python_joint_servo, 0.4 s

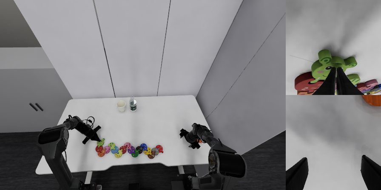R joints -10 89 -41 5 42 38, 254 -340 57, 16 4 -99, -79 -60 -15, 68. L joints 13 117 -65 -31 65 -9, 303 268 27, -19 -51 -84, 67 -69 27, 0. Camera -81 -15 880, 69 -4 -72, -5 -100 1
right.servo_j([-0.179, 1.545, -0.707, 0.083, 0.725, 0.656])
right.gripper.move(0.068)
left.servo_j([0.225, 2.049, -1.133, -0.544, 1.135, -0.159])
left.gripper.move(0.000)

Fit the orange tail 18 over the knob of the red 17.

right.servo_j([-0.249, 1.572, -0.756, 0.062, 0.747, 0.963])
right.gripper.move(0.067)
left.servo_j([0.223, 2.048, -1.124, -0.530, 1.121, -0.161])
